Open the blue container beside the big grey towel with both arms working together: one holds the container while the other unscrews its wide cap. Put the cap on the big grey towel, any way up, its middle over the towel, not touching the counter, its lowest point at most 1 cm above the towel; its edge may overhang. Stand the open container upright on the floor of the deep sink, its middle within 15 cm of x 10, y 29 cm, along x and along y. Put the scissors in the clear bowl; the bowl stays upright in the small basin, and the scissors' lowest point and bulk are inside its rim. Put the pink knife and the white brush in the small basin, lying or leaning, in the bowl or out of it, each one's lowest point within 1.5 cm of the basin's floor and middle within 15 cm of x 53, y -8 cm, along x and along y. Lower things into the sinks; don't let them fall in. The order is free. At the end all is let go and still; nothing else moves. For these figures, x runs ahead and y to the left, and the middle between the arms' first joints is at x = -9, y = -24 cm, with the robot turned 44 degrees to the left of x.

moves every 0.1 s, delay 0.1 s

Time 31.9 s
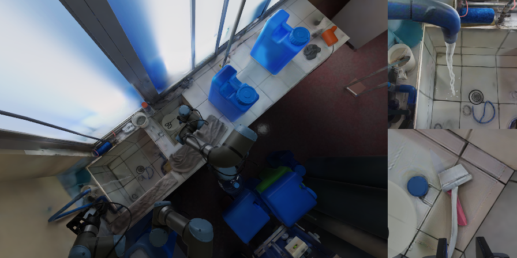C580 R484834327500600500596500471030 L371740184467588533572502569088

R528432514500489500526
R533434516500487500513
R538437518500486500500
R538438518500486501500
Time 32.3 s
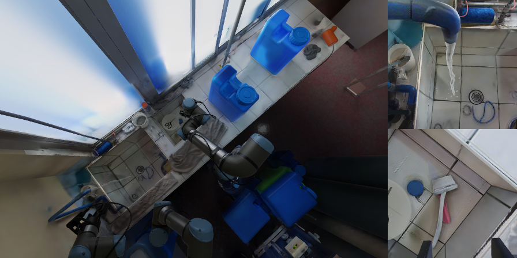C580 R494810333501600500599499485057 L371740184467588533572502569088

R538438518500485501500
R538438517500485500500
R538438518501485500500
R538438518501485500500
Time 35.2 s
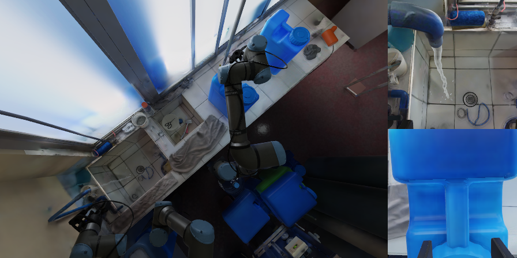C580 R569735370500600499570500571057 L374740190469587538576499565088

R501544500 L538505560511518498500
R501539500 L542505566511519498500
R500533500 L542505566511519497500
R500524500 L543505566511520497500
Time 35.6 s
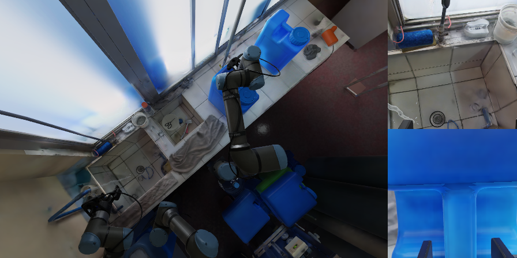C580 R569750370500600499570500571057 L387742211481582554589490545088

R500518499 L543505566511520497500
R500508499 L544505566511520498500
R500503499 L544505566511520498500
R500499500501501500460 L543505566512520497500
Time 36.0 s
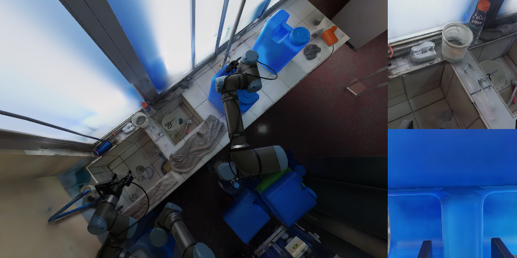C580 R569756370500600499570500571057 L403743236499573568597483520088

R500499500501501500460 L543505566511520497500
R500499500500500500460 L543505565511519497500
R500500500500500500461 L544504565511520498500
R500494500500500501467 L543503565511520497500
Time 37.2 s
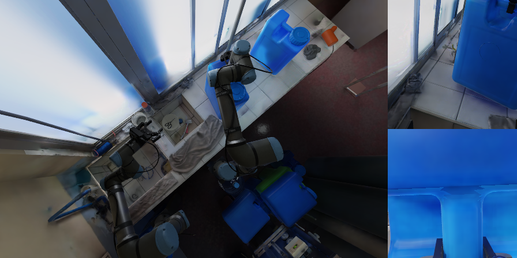C580 R553746377500600500593500537033 L448747307559539570580484442088

R449501524500538500490 L543505564511519497500
R449502523500538500490 L543505565511520497500
R449502524500537500490 L543505564511520497500
R455508520500532500490 L543504560510518498500
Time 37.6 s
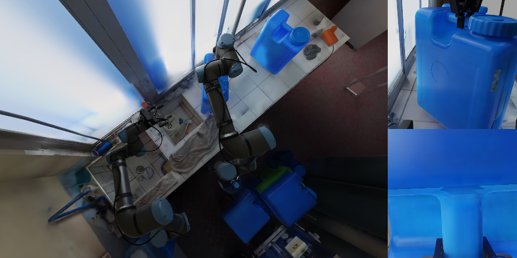C580 R534747385500600500600500490033 L463749331577528558562492422088

R462514517500527500490 L544505555509516498500
R479521509500516500490 L545504544506510499500
R490523505500507500490 L545503535504506499500
R500520500 L542502525
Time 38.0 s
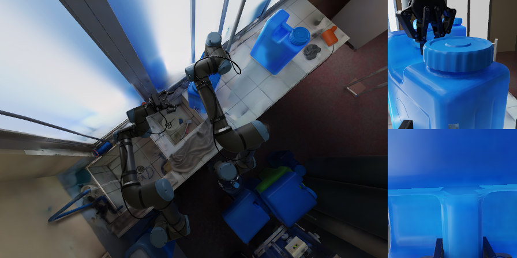C580 R522752390500600499592499462033 L479750350586521546547500412088

R500512500 L539502521
R501504500 L533502517
R500502500 L530502515
L523502512
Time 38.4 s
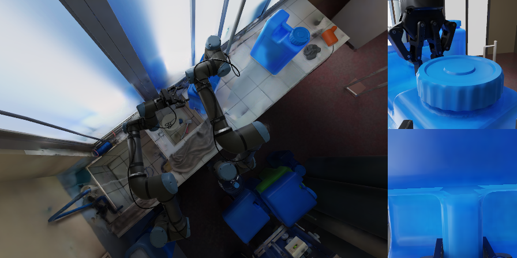C580 R522756390500600500592500461033 L492750358587520545546500411088

L519501509
L510501505
L505502503
hold
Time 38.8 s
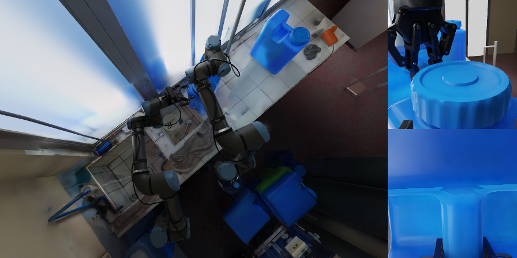C580 R522756390500600500592500461033 L498750361587520545546500411088

hold
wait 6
R500503500 L505500502
R500504500 L510500504
R500504500 L517500508
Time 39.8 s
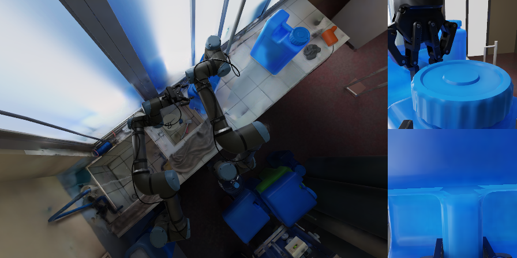C580 R522756390500600500592500461033 L499750361587520545546500411088

R500503500 L521500510
R500503500 L518501509
R500503500 L511501505
R500503500 L504501502
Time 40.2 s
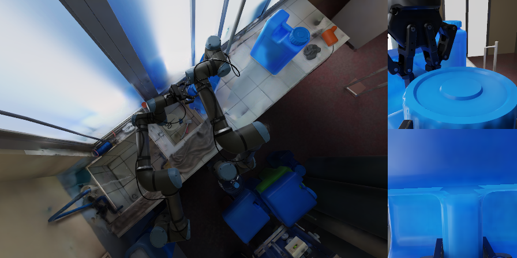C580 R522756390500600500592500461033 L506750364587520545546500411088

R500503500
R500503500
R500503500
R500503500
R500503500
R500503500
R500503500
R500503500 L501500499500496500500
R500503500 L502500498500492500500
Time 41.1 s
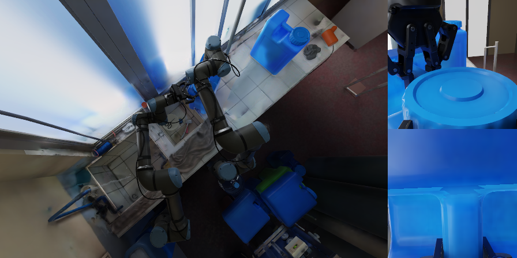C580 R522756390500600500592500461033 L506750365587520546547500412088

R500503500 L502500496499486500500
R499503500 L504498494499483500500
R499503499 L504498493500479499500
R499503499 L505496492501478499500
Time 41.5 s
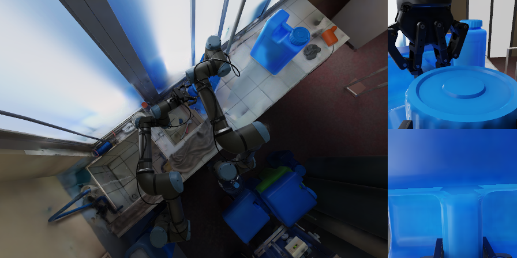C580 R523756391500600500592500461033 L506751364577520560561500421088

R499504499 L505497493500478499500
R499503499 L505497494500479500500
R499503499 L505498496500480500500
R499503499 L505498496500481501500
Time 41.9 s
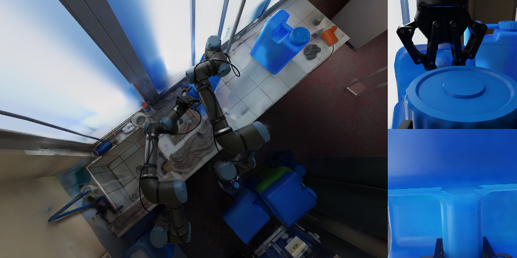C580 R523756391500600500592500461033 L508751362558520579581499441088

R499503499 L506498497500481500500
R499503499 L506497497500481500500
R499503500 L507497498500480500500
R499503500 L506498498500480500500
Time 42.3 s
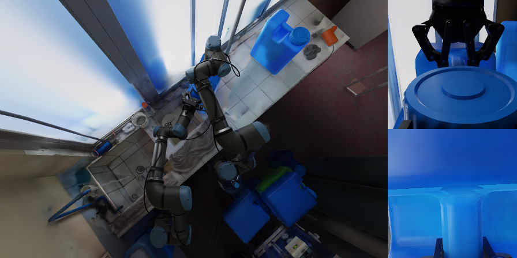C580 R523756391500600500592500461033 L511751361537520590592499462088

R499503499 L506498499500480500500
R499503499 L505498498500481500500
R499503499 L504500500500488500500
R500503499 L503501501500488500500
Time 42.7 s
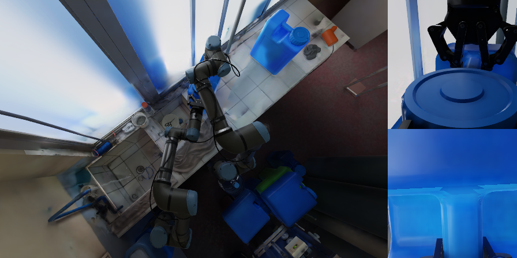C580 R522756391500600500592500461033 L513750360515520597599500485088

R500503499 L504501502500488500500
R500503499 L504501501500487501500
R500503499 L504501501500489500500
R500503499 L504501501499490500500
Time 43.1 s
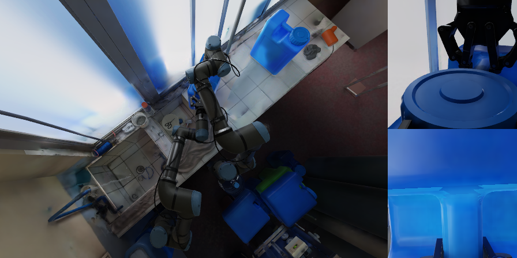C580 R522756391500600501592500461033 L514750361500520598600500500088

R500503499 L503502501499490500500
R500504498 L503502501499491500500
R499504498 L503502501500492500500
R499504498 L503502502500492500500
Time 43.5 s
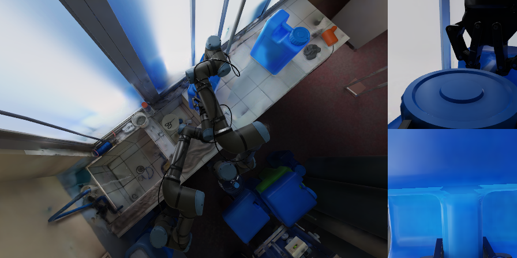C580 R523756391500600501592500461033 L515750361488520597599500512088

R500503498 L502502501500494500500
R500503498 L502502501499494500500
R499504498 L502502501499494500500
R499504498 L502502502499493500500
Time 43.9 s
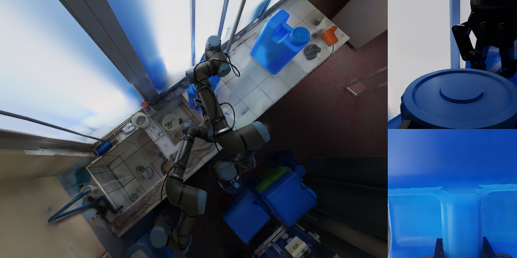C580 R523756391500600501592500461033 L516750361480520596598500521088

R499503498 L503502502500494500500
R499503498 L502502501500496500500
R500504497 L502502501500496500500
R500504497 L502502501499495500500
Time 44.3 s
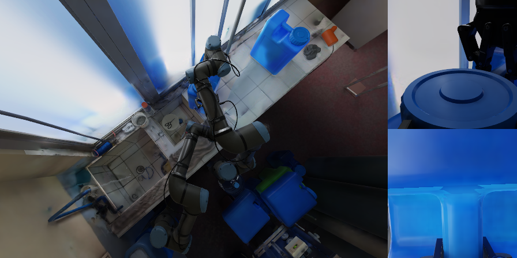C580 R523756391500600501592500461033 L516750361473520594596500528088

R499503498 L503502502499493500500
R499503498 L503502502499494500500
R499503497 L502502502500496500500
R500504497 L502502501500497500500
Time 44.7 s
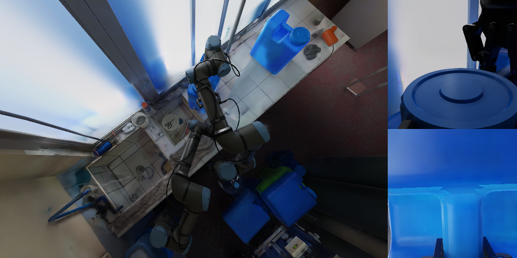C580 R522756391500600501592500461033 L517750362465521591593500536088

R500504497 L502502501500496500500
R500503497 L502502501499496500500
R499503497 L502502501
R499503497 L501502501
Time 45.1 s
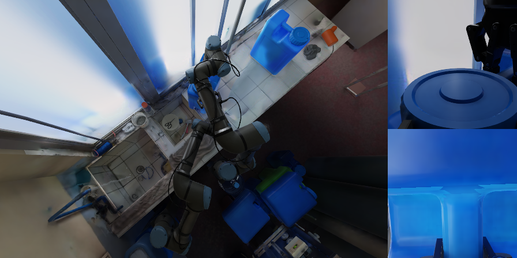C580 R523756391500600501592500461033 L517750362461520590592500540088

R500503497 L501502501
R500503497 L500500500
R499503497
R499503497 L500500499
R499503497 L500499498
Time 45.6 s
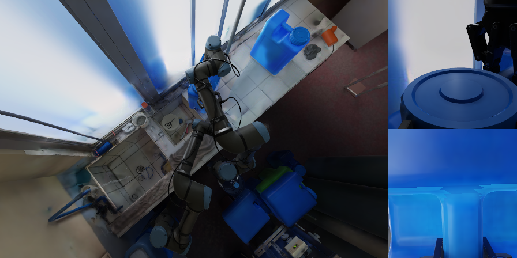C580 R523756391500600501592500461033 L517750362460521589591500540088

R500503497 L499499498
R500503498 L499498499
R500503498 L499497499
R500503498 L499497499
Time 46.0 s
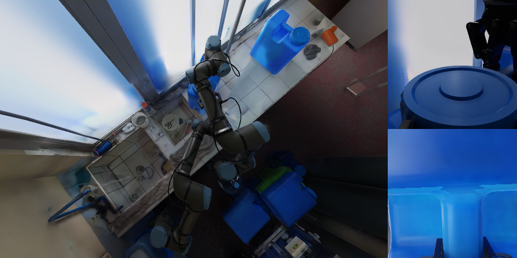C580 R522756391500600501592500461033 L517751361461521589592500540088

R500503498 L499497499
R500503498 L500497500
R500503498 L500497500
R500503498
